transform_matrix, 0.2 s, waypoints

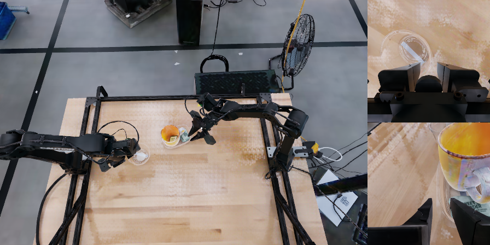R 119 -58 80, -40 70 -59, 91 40 -15, 21. L 25 231 81, 9 -17 -98, -49 85 -20, 25. Camera -211 -28 996, 40 0 -91, -2 -100 -1
right matrix: -0.135 0.906 -0.401 0.119 0.596 0.398 0.697 -0.058 0.791 -0.145 -0.594 0.080; gripper: 0.021
left matrix: -0.869 -0.485 0.094 0.025 -0.494 0.852 -0.175 0.231 0.005 -0.198 -0.980 0.081; gripper: 0.025

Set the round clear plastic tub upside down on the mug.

right matrix: -0.164 0.906 -0.390 0.120 0.590 0.407 0.698 -0.056 0.791 -0.116 -0.601 0.082; gripper: 0.022
left gripper: 0.026
